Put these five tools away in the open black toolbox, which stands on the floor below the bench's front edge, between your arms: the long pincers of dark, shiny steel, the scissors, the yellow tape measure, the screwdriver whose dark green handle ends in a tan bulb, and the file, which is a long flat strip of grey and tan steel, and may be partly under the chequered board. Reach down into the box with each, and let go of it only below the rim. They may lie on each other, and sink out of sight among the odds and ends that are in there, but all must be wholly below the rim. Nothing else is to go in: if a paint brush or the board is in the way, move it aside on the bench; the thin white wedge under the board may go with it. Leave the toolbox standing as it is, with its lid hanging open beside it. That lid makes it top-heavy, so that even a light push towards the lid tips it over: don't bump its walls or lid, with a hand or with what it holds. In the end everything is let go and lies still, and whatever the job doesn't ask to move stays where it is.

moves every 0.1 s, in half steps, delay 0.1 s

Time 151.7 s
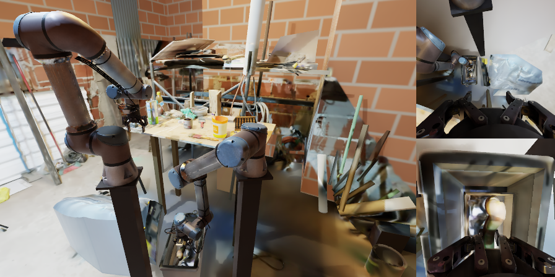C523 R456819499501599513400500510032 L390613536500600500400500510087

R502536498494500500490
R502536498494500500490
R500536496494500500490
R500536496494500502490
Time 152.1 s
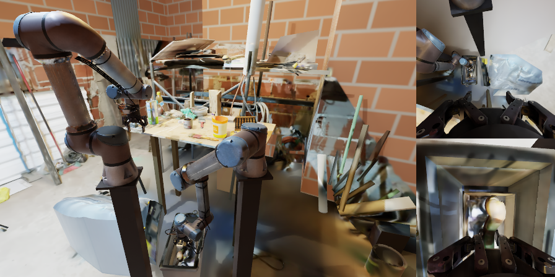C523 R456823499501599511400500510032 L390613536500600500400500510087

R500536496494500502490
R502536498494500502490
R502528498
R502528498494500500490
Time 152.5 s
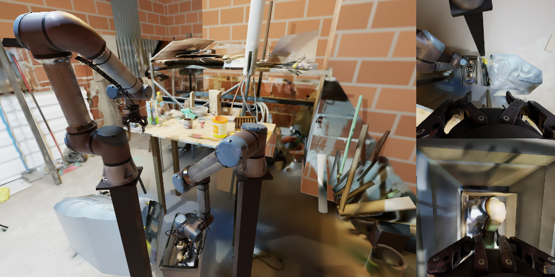C523 R456827500501600509400500510032 L390613536500600500400500510087

R502528498494500500490
R500530496494500500490
R500532496492500500490
R500534496492500500490
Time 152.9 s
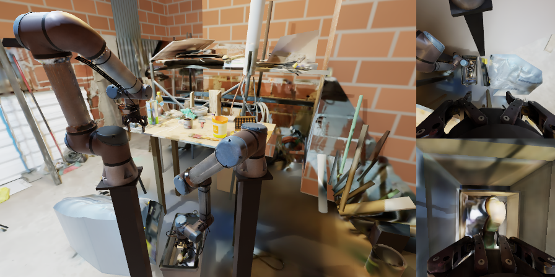C523 R456830500501600506400500510032 L390613536500600500400500510087

R502534498492500500490
R502534498492500502490
R502534498494500502490
R502534498494500502490
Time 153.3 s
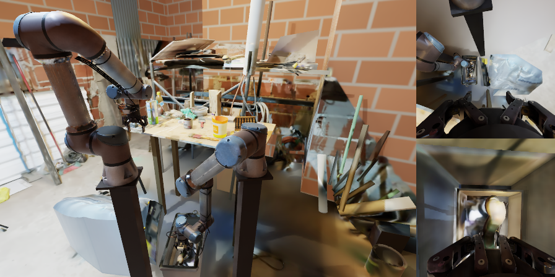C523 R456834500501600504400500510032 L390613536500600500400500510087

R500532496
R500530496494500500490
R500528496
R500524496
